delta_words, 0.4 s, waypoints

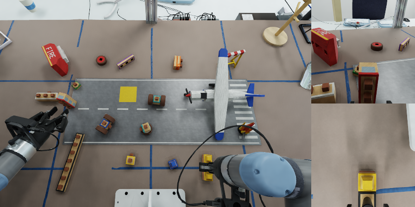R 211 620 -22, 0 100 0, -100 0 8, 48. L -390 623 197, 19 50 85, 98 -1 -22, 48. Camera 691, 1 94 35, 100 -1 0

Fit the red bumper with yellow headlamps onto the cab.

R right 0 tipaway 0 open 1 L right 9 down 15 away 47 tipaway 0 close 1
